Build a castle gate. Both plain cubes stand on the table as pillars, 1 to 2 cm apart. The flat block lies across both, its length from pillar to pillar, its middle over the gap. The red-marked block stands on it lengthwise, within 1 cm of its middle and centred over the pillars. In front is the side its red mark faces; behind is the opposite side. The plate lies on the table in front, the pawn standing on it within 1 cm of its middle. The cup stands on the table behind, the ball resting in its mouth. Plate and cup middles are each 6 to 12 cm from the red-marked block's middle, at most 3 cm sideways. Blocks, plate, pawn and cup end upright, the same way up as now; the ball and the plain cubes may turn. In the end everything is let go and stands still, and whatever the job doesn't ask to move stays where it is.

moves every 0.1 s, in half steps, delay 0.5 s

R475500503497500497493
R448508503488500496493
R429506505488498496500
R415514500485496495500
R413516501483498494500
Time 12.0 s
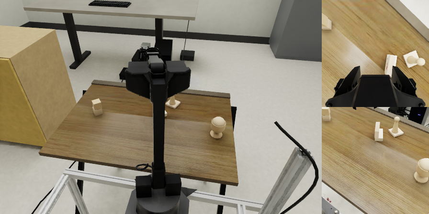C538 R490610412486595529416504447053

R440514499488496496500
R442516498488496496500
R431516498485500495500
R416514499485498495500
R438516495487496494500
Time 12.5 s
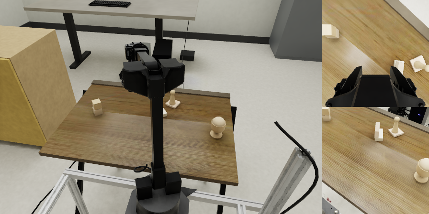C538 R478609415490596525413504450047

R439522497487496494500
R429524499485500493500
R418528499485500493500
R442528494487496494500
R455538493489496493500
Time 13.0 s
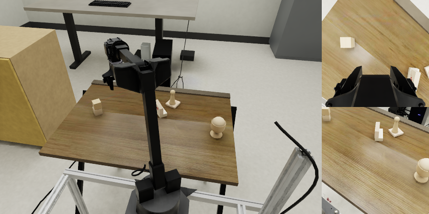C538 R463609417492598518413502450047

R457544495487500494500
R459544494487500494500
R462542491487500494500
R475528490492500496500
R483528489492498496500
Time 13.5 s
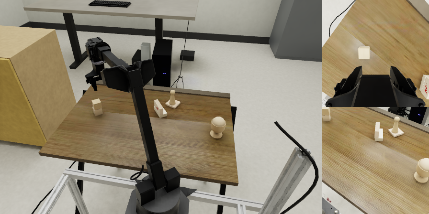C538 R450611419495599511413501450047

R486530492493500498500
R486532492493500498500
R488530490493500498500
R488528490493500498500
R488526492493500498500
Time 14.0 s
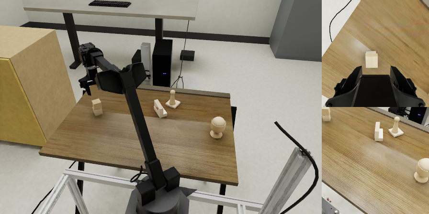C538 R444616419497600506413501451047

R486528490493500498500
R488524490495500498500
R489518489
R490514491
R490514491
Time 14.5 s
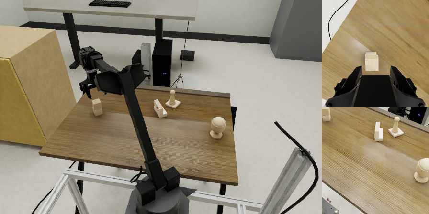C538 R443620420499600504412501452047

R492512490
R493510492
R496506495
R499504496
hold
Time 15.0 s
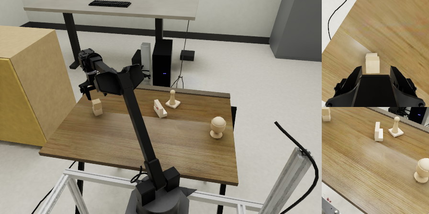C538 R443622420499600503412501452047

hold
R500514496497500499500
R503524490495500498500
R504530492
R504534492
R502530493
R504528492
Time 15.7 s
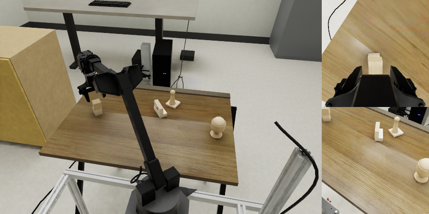C538 R441623419499600502412501452047

R502522495
R502518495
R501510497497500499470
R501504497497500499470
R503504497497500499483
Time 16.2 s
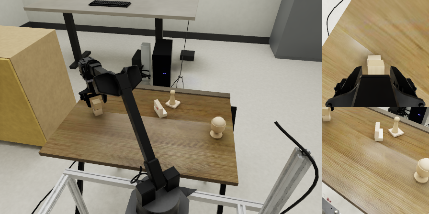C538 R442630418500600501412500452047

R501502497498500501490
R501502497498500501490
R502502499497500499490
R499486503500500500490
R498470505503500503490
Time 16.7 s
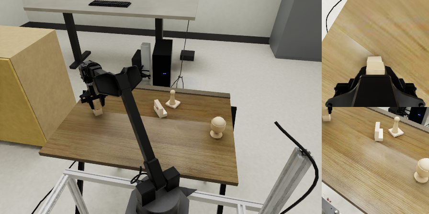C538 R442632418500600501413500452027

R498464505
R498458507
R498468507
R498480505
R500484504
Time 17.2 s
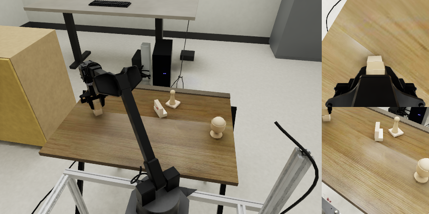C538 R442632417500600500412500452027

R499484503
R499484503
R500484504
R499488503
R501494502
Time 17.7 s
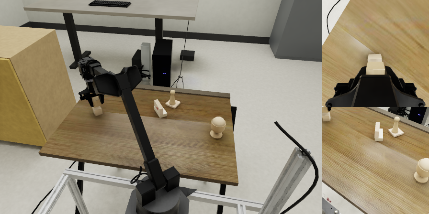C538 R441629418501600499412500452027

hold
hold
hold
R515488501500510500490
R530480500497518499490
R552480497500526500490
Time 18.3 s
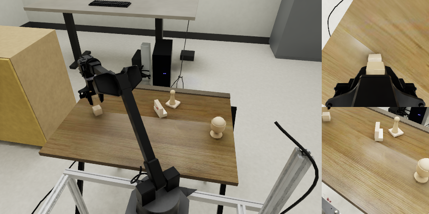C538 R441627418500600500412500452027

R573496494500532500490
R561500497500524500490
R563500498500524500490
R570502493500528500490
R567502492499526498490
R571502495500528500490
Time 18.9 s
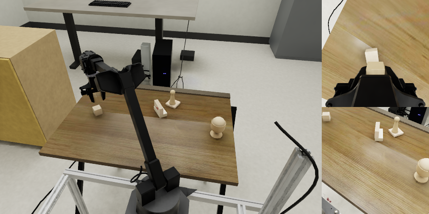C538 R446623416499600500408499462027

R576502493500532500490
R570502493500528500490
R571502495500528500490
R576504491499530498490
R569504491500528500490
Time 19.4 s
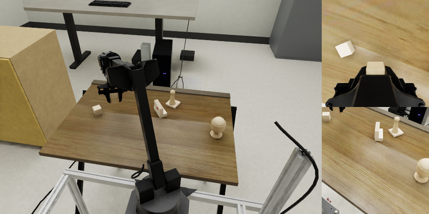C538 R461623415499600500402499482027

R571504490500528500490
R576502491499530498490
R567502492499528498490
R571504490500528500490
R577506490500530500490
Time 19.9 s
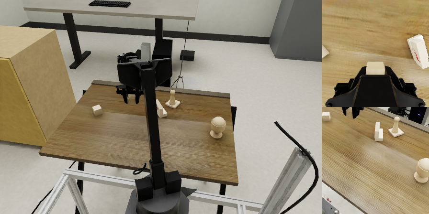C538 R477623413499600501400499505027

R570504489499528498490
R571504490499530498490
R575504489500532500490
R568504487500528500490
R570514487497528499490
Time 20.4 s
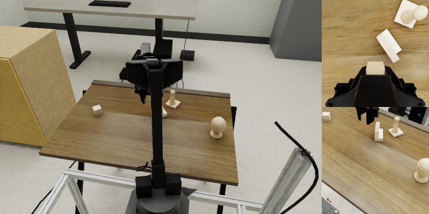C538 R493623412499600501404499527027

R574522485496530500490
R565522486496528501490
R563538485496530501490
R560554484496532500490
R547552482494524500490
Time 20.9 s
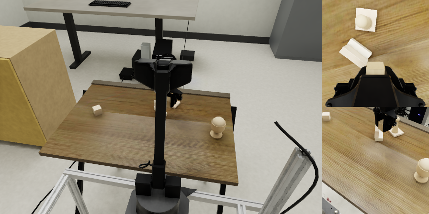C538 R509623410500600501413499549027

R530556484494520500490
R520564486493520498490
R511560483491512499490
R507548485492504501490
R506532487
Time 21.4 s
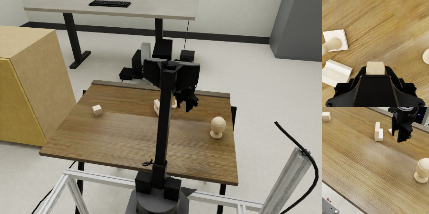C538 R524628408500600503426498568027

R505524490
R505520490496502500515
R505516490496502500515
R505512490496502500510
R505514490
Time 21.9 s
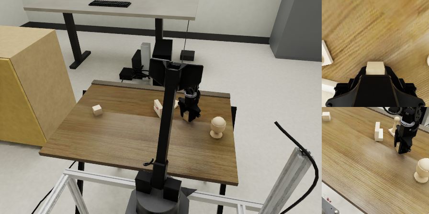C538 R526638408500600502434499575027

R505514490
R505514490
R504510492
R503472503502500499500
R504440509504500499500
